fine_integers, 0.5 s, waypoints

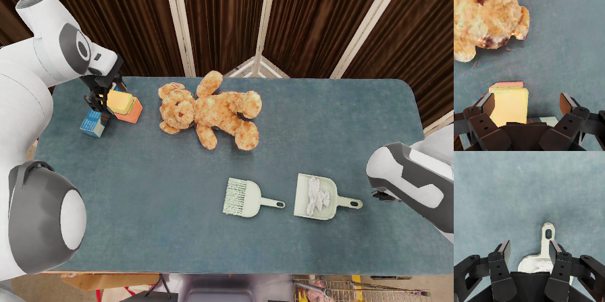R 448 -423 129, 0 2 -100, -99 12 0, 52. L 648 366 166, -7 -15 -99, -97 22 4, 85. Camera 228 -1 863, 37 2 -93, 7 -100 0
44825,-42271,12900,-20814,23366,197,5173,64810,36608,16586,18690,-23323,1066,8490

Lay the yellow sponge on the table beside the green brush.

44808,-42262,12901,-20816,23367,204,5184,69346,42028,13428,17897,-23298,2225,8500
